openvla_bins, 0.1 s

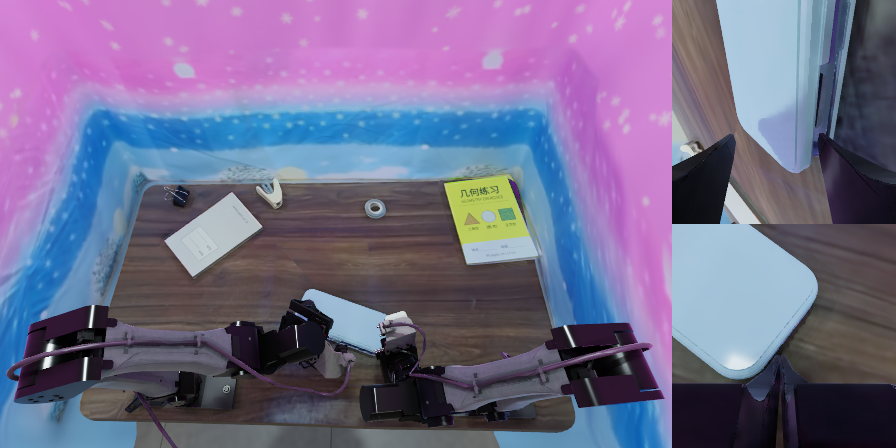R 112 269 847, -22 -41 88, 96 -27 11, 0. L -63 205 855, 47 -9 88, -27 93 23, 62. Camera 891, -1 -49 -87

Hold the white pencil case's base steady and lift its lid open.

126 128 128 128 129 128 0 128 127 126 127 128 128 180
